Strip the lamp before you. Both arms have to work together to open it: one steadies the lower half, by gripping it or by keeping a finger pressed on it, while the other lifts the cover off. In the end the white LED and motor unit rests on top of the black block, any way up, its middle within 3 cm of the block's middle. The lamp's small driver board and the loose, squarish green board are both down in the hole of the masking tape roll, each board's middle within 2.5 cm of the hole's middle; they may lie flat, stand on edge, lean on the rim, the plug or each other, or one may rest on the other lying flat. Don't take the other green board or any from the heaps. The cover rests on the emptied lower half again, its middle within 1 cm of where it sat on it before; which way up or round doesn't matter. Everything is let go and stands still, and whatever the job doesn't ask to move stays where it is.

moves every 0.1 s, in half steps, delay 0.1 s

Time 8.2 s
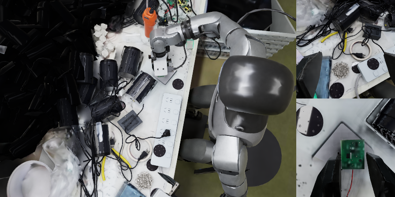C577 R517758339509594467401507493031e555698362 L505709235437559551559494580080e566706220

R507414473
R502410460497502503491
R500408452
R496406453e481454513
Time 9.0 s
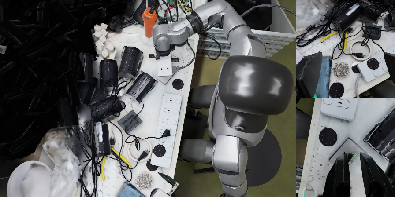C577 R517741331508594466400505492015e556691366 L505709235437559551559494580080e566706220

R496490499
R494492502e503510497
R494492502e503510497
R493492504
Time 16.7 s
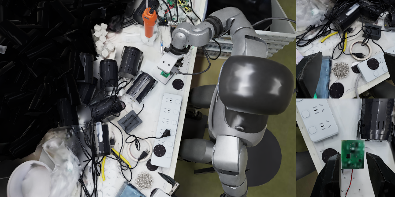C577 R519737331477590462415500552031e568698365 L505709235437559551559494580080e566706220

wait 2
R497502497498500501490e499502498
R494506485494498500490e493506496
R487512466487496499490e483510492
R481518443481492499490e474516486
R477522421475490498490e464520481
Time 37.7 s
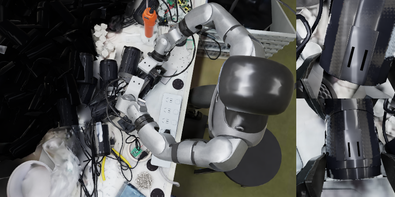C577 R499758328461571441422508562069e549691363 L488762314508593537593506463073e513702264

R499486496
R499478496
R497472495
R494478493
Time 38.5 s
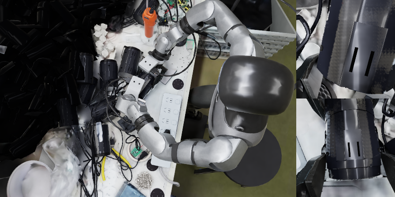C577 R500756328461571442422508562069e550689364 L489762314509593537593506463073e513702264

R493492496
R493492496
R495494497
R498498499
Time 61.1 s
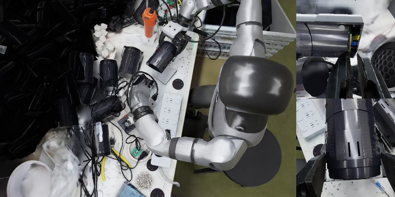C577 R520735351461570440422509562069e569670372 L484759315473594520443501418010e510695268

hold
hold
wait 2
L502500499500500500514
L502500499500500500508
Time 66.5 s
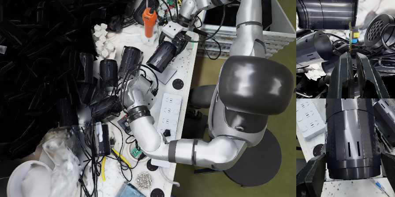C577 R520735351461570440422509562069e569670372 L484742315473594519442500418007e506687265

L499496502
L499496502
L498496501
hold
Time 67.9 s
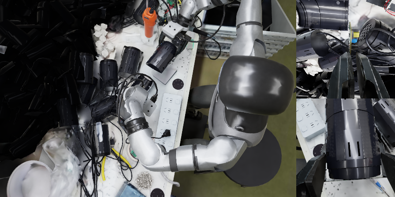C577 R520735351461570440422509562069e569670372 L484738308477594525445509417007e505686255

L514488476511502489494
L515490477511502489494
L514490474511502489494
L514490476512502491494
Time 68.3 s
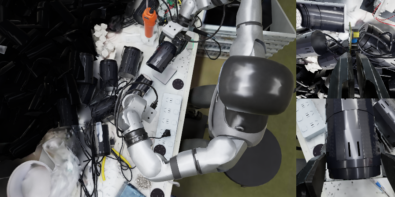C577 R520735351461570440422509562069e569670372 L485736303481593531446516418007e506685248

L514490476512500491494
L514490476512500491494
L513490478511500489494
L512496476511502489494
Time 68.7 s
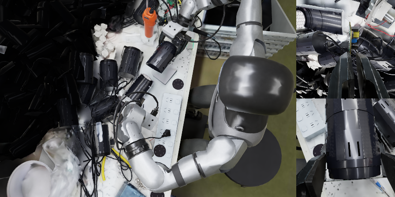C577 R520735351461570440422509562069e569670372 L486734298485592536447524418007e508684241

L512502474511500489494
L510504468510500491494
L506504467509500494494
L504504468509500494494
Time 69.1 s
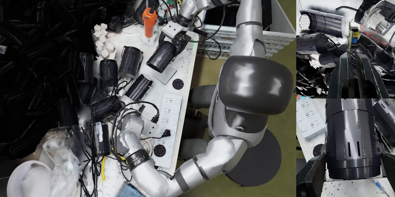C577 R520735351461570440422509562069e569670372 L488734293491590542450532420007e510684236

L506506469510500491494
L504506470509500494494
L504510468509500494494
L502514468509500494494
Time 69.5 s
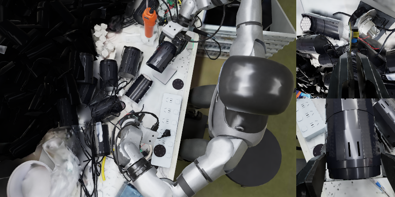C577 R520735351461570440422509562069e569670372 L488734288494588547451539422007e513683231

L502518468506500492494
L500518467507498494494
L499520463507498494494
L500520463507498494494
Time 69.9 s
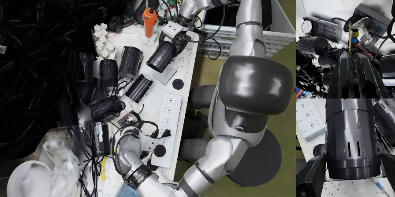C577 R520735351461570440422509562069e569670372 L489736283498586552452545424007e515683228

L500518467507498494494
L499518465504498493494
L501520465504498493494
L502522460504498493494
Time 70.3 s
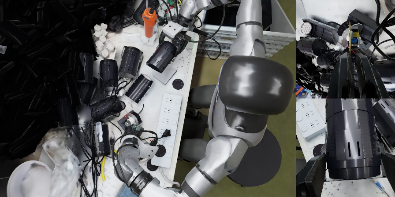C577 R520735351461570440422509562069e569670372 L489738279501583556454550427007e517684226

L502524460504496493494
L500524461506496492494
L500524463504496493494
L502524462503498495494
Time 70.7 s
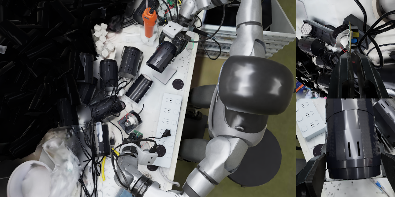C577 R520735351461570440422509562069e569670372 L489741274504580560457556429007e518684225

L502518468
L503518470501498496494
L503518470500498494494
L504520468500498494494
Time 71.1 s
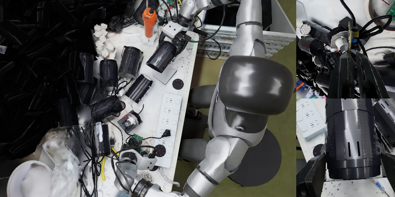C577 R520735351461570440422509562069e569670372 L489742271505578563458559431007e519684224

L506520469500498494494
L507520473500498494494
L505520474
L504518474499498496494
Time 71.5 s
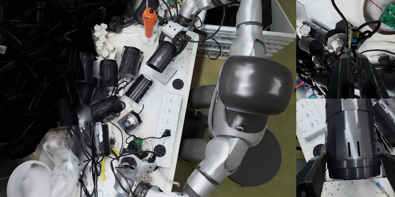C577 R520735351461570440422509562069e569670372 L489744268506576564460561432007e519685224

L506518476
L506516478498498494494
L507516480498498494494
L507516480
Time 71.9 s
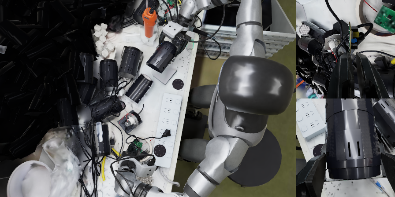C577 R520735351461570440422509562069e569670372 L489745266507575566461563432007e520685224

L508514481499500496494
L508516481
L507516480498498494494
L507516480498498494494
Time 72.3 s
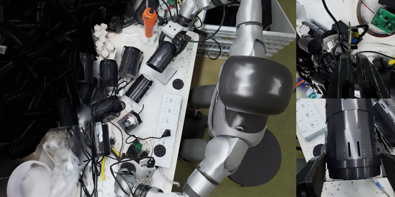C577 R520735351461570440422509562069e569670372 L489745265508574567461564434007e520686224

L507516480
L509516479
L509516479497500495494
L509516479
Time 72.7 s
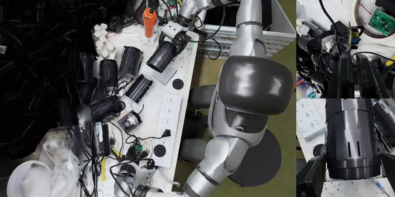C577 R520735351461570440422509562069e569670372 L489746264508573568462565434007e519686224

L508516477497498495494
L508514483
L508514483
L507512486
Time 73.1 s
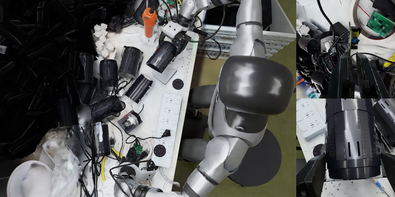C577 R520735351461570440422509562069e569670372 L489747263509573568463566435007e519686225

L507512488
L509512487
L509510487
L505508488
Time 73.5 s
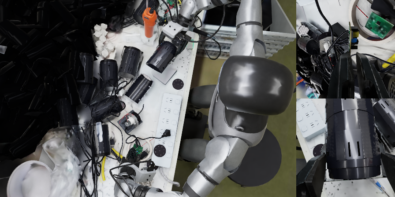C577 R520735351461570440422509562069e569670372 L490747262509573568463566434007e519686225

L504504491
L502504493
hold
hold
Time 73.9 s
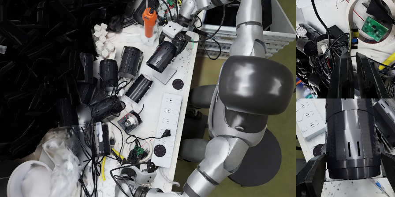C577 R520735351461570440422509562069e569670372 L490748261509574567464565433007e520687225

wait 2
L498510499
L496522499
L494530500
L493532498
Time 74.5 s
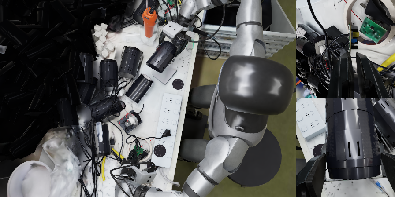C577 R520735351461570440422509562069e569670372 L490751261510574567464565433007e519688226

L495526497
L497520497
L499516498
L500516500
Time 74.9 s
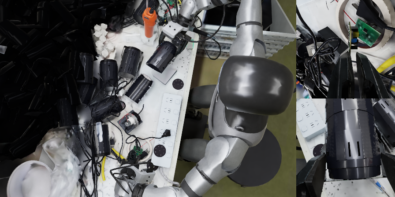C577 R520735351461570440422509562069e569670372 L489755261509574567464565433007e518691228

L502510499e492498508
L502506499e493494506
hold
hold
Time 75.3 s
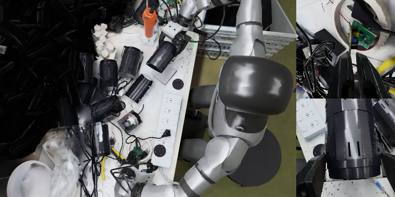C577 R520735351461570440422509562069e569670372 L490756260510574566463564433007e517691229

L499498502502500499516
L497498503502500499516
L497498503502500499513
hold
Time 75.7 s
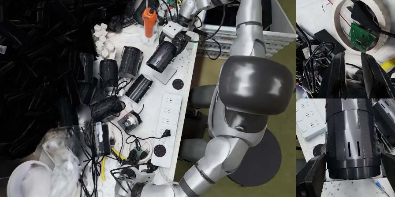C577 R520735351461570440422509562068e569670372 L489756260510574566464565433022e517691229

hold
hold
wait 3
L499486488
L498472476
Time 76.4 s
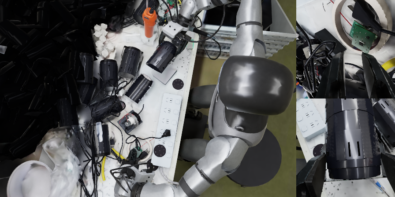C577 R520735351461570440422509562068e569670372 L489755260510574567464565434022e517690228

L499454473
L503448481
L505442486
L504440493
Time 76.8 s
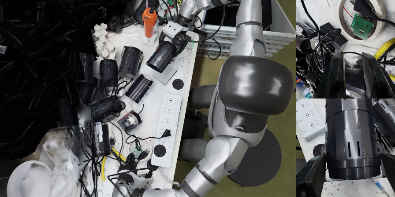C577 R520735351461570440422509562068e569670372 L488747256509574566464564433022e518685226

L503460497
L505482503
L505498503
L501498502
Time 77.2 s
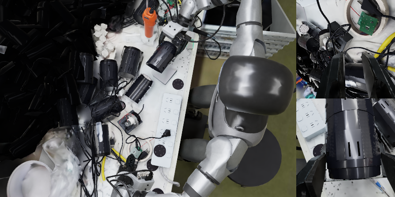C577 R520735351461570440422509562068e569670372 L488742255510574566464565433022e519681224

hold
hold
hold
hold
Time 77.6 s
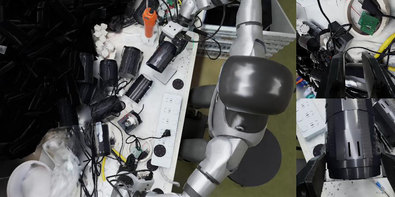C577 R520735351461570440422509562068e569670372 L488742255510574566464565433022e519681224

hold
L501498512497492497506
L502494522494484491506
L502492532493480487500
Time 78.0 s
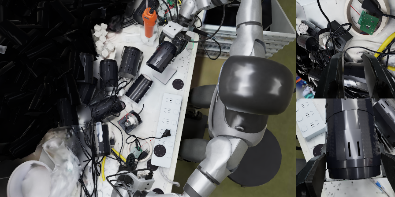C577 R520735351461570440422509562068e569670372 L488742257508576565467564430027e519681224

L502492532495482489500
L501490535495482489506
L500488539495482489506
L502490541494480487500
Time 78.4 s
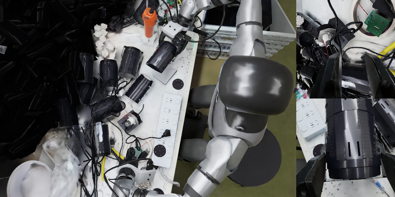C577 R520735351461570440422509562068e569670372 L488741261505579561481561423032e519681224

L500488539497484490500
L501488541497484490506
L502490539497482488506
L502486545496480486500
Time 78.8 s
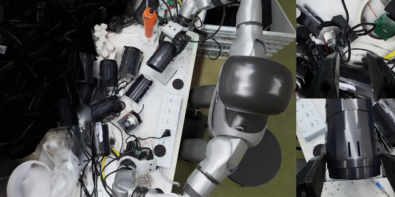C577 R520735351461570440422509562068e569670372 L489740266504581558493558419038e519681224

L500488537497482488500
L502488539497482488506
L502490539495480489506
L501490543494478487500
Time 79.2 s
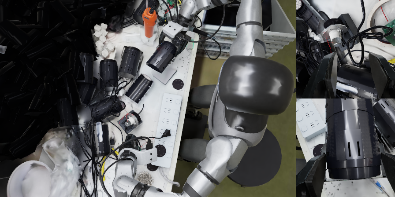C577 R520735351461570440422509562068e569670372 L489739271503584555506555416043e518681225

L500490537497482488500
L501490537497482488506
L501490537495482489506
L502490541495480489500
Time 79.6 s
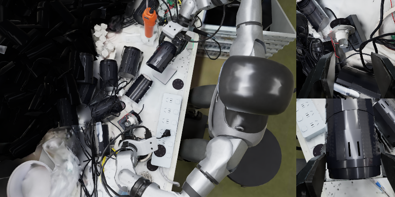C577 R520735351461570440422509562068e569670372 L489738276502586551520550416049e517681225

L501492537495482489500
L501492537495482489506
L502492539495482489506
L502494541495480489500
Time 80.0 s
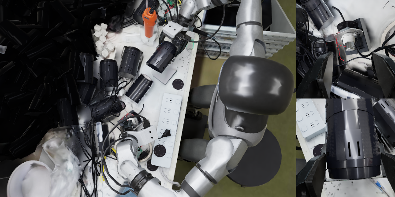C577 R520735351461570440422509562068e569670372 L489738282502588548532544416054e516681227

L502494539495482489500
L500496539496482491507
L500496539496484491507
L500498539496482491500
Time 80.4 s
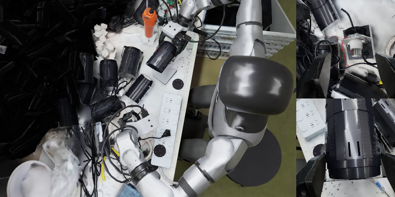C577 R520735351461570440422509562068e569670372 L489738287503590544544539419060e513682230

L501498541494482491500
L500496531496486493500
L500498531496488493507
L500500531496488493507
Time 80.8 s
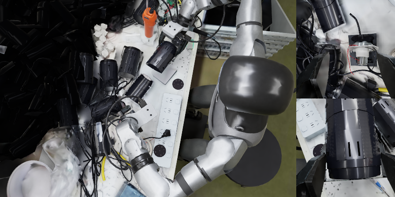C577 R520735351461570440422509562068e569670372 L490738292504591541554533422063e511684235

L500502539496488493500
L497504536495486495500
L496504538495484495500
L495500528497488497500
